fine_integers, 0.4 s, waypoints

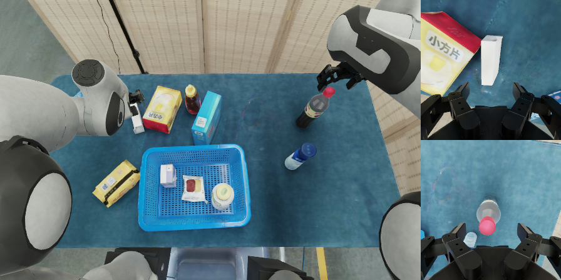R 614 -333 252, -2 0 -100, 22 -98 -1, 85. L 555 353 117, 28 13 -95, -46 89 -2, 72. Camera 170 6 843, 36 4 -93, 11 -99 0
61447,-33261,25163,-31166,-3453,364,8499,55523,35283,11722,-6746,27514,806,7244

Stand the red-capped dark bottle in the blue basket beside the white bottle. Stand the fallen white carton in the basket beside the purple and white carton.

60718,-32449,23049,-31188,-3357,65,4701,56182,35344,7703,-6253,27883,191,5000
